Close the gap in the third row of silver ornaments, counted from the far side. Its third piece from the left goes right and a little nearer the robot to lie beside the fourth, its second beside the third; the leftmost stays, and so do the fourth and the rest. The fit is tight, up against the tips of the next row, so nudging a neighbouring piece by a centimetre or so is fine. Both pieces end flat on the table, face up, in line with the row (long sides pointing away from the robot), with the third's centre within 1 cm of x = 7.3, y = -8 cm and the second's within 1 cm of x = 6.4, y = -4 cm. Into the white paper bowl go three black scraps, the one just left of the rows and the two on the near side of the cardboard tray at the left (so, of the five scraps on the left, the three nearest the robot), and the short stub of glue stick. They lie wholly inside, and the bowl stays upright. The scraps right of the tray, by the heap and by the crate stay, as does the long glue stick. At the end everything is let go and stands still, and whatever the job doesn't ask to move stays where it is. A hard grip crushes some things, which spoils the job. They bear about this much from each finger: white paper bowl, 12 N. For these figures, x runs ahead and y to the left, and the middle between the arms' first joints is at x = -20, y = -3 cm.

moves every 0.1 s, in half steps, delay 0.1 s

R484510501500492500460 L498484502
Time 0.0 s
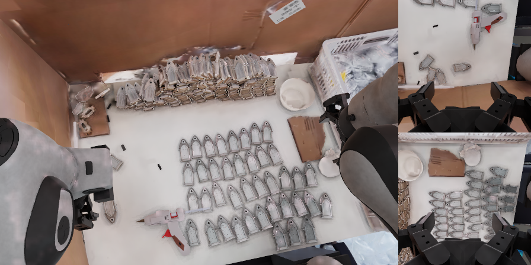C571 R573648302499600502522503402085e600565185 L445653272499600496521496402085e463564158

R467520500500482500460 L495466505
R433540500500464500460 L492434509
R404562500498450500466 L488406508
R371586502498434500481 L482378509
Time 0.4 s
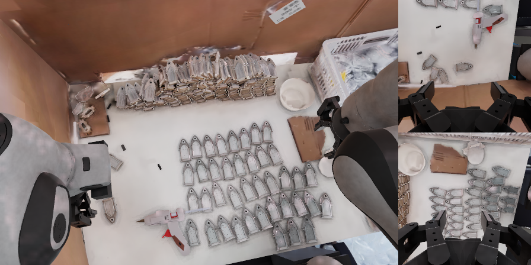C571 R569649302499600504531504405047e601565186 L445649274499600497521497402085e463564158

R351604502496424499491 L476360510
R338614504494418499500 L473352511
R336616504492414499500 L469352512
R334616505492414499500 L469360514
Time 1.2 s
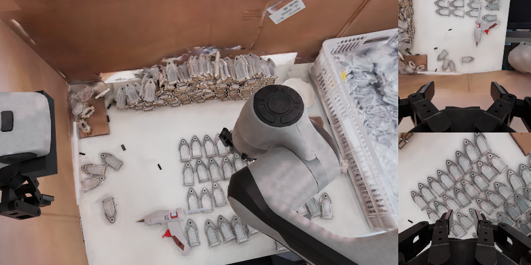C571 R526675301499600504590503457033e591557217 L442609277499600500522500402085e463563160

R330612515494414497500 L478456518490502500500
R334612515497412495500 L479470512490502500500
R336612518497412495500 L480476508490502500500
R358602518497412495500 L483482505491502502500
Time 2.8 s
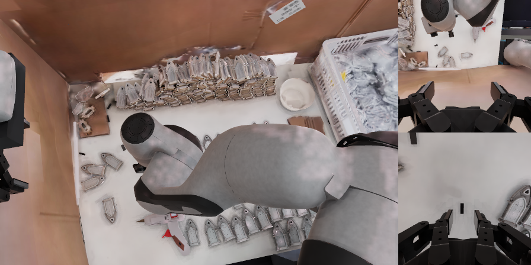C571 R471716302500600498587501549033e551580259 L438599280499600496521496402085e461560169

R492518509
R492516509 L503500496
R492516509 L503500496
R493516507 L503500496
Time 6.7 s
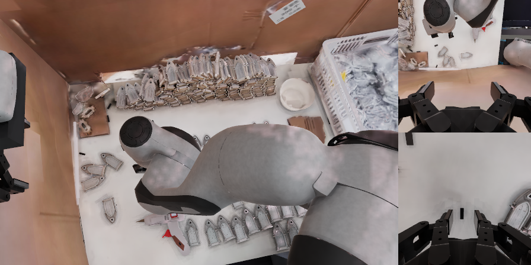C571 R471720303501600500587499549033e549582261 L438599279499600496520496402085e461560168

R485532503
R483528505
R481526505499500504467
R480528506499500504467
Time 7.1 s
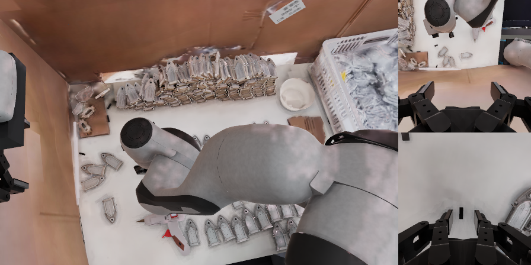C571 R471721302502600500587499550032e549583261 L438599279499600496520496402085e461560168

R480526506499500504470
R480526506499500504485
R480526506
R480524506
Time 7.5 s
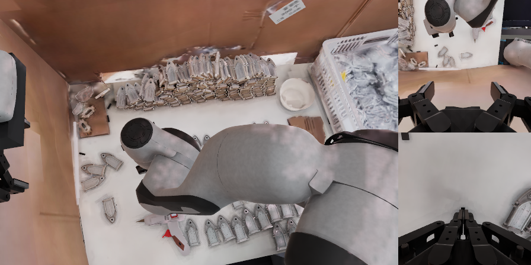C571 R471721302502600500587499550001e549583261 L438599279499600496520496402085e461560168

R480524506
R480524506
R480524506
R480524506
R480524506
R480524506
R480522506
R480522506
R480520506
R500500500500500500499
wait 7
R498494502
R495488503499502504499
R493486503
R493482505
R493482505500502502529
R493480503500502502529
R494482501500500502527
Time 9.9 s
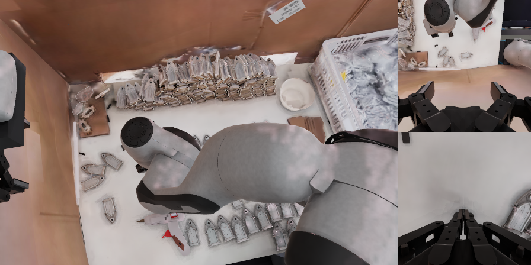C571 R471721303501600500587499549009e549583261 L438599279499600496520496402085e461560168

R496484497500500502515
R498486498
R498486498
R498486498
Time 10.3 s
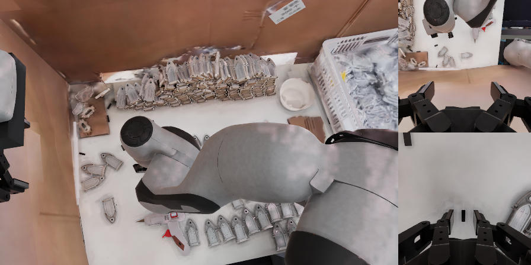C571 R470720303500600500587499549030e549583261 L438599279499600496520496402085e461560168

R498486498
R500488498
R503492496
R505496495
R505500493
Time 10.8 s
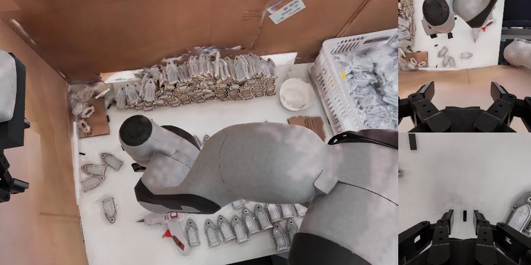C571 R469719304499600501587500549030e549582261 L438599279499600496520496402085e461560168

R507502493
R505502493
R505500495
hold
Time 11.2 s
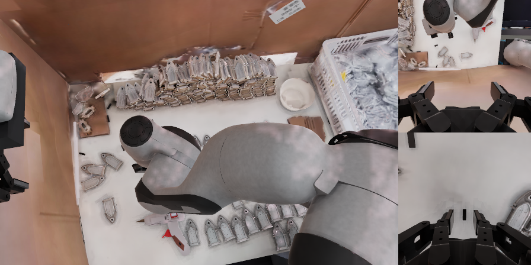C571 R470719303500600500587500549030e550582261 L438599279499600496520496402085e461560168

hold
hold
hold
hold
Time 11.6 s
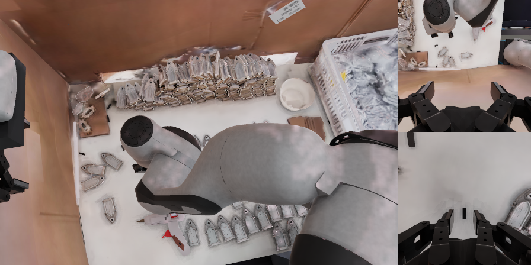C571 R470719303500600500587500549030e550582261 L438599279499600496520496402085e461560168

hold
hold
R495504503
R491510506
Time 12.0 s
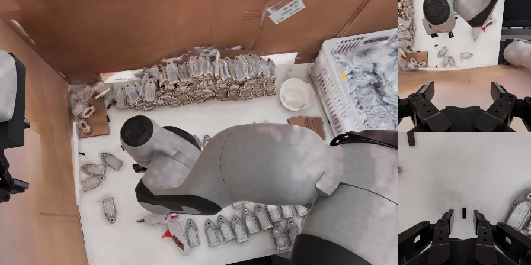C571 R470719303500600500587500549030e550582261 L438599279499600496520496402085e461560168

R490514508
R490520508
R490526508
R490532508
R488536508
R488536508
R486534510
R486534512
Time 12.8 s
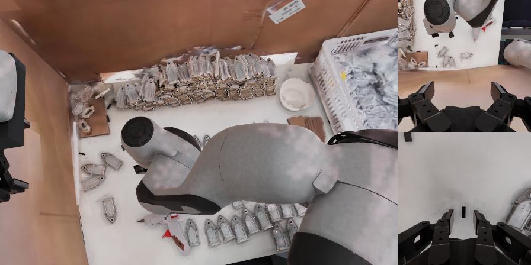C571 R471720302501600499587500549030e549582261 L438599279499600496520496402085e461560168

R483534515
R483530515
R481530517
R479530516
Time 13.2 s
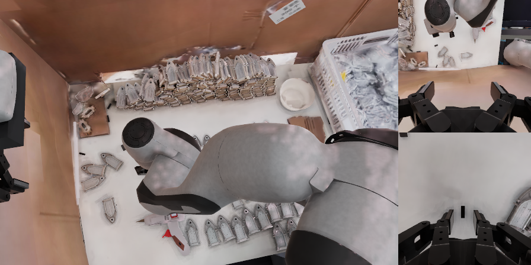C571 R472722301501600498587500549030e549583262 L438599279499600496520496402085e461560168

R479528516
R500500500500500500500
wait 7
R500500502
R497504506
R497506506
R495510507
R495512507
R493516507
R493520507500500500470
R493522507500500500470
R493522507500500500472
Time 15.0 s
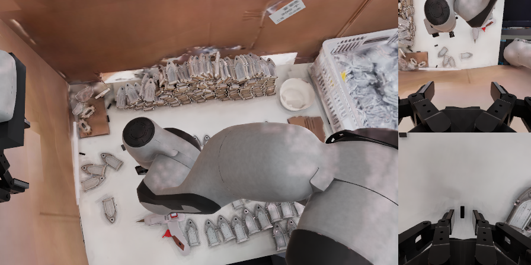C571 R471722301501600498587500549020e549583262 L439599279499600496520496402085e461560168

R498524510500500500487
R498524510500500500494
R498524510500500500494
R498524510500500500494
R498524510
R498524510
R498524510
R498524510
R498524510
R498524510
R498524510
R498524510
R500500500
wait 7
R502480502
R503462507
R508422520
